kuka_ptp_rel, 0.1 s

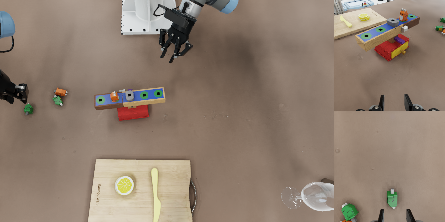R joints 51 -82 100 -77 121 48, 482 -469 81, 0 -3 -100, 0 -100 3, 41. L joints -6 -110 -103 -133 -62 -41, 317 64 88, 54 -42 -73, -61 -79 0, 38. Camera 848 10 803, -39 5 -92, 5 100 4

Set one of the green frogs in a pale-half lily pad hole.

R: PTP_REL {A1 -2.24, A2 -1.50, A3 0.89, A4 2.37, A5 -4.97, A6 1.84}
R: GRIP(41.2)
L: GRIP(37.3)
